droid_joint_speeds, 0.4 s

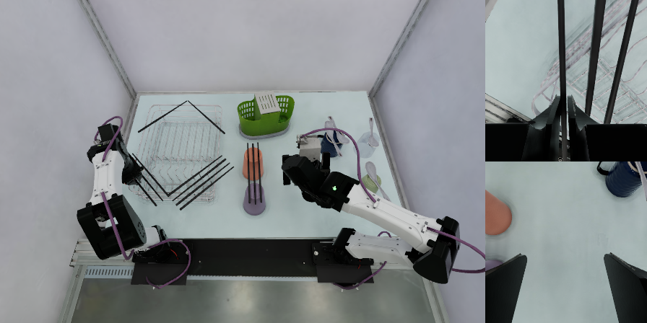R joints 54 59 50 -41 44 33, 230 -167 191, 84 -4 -54, 2 -99 10, 86. L joints 23 75 58 -55 -7 -20, 225 409 121, 23 23 -95, 69 -72 -1, 6. Camera -188 7 960, 50 3 -86, 1 -100 -2

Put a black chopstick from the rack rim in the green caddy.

[0.00, 0.00, 0.00, 0.00, 0.00, 0.00, 0.00, -0.18, -0.57, 0.09, 0.03, -0.03, 0.00, 1.00]
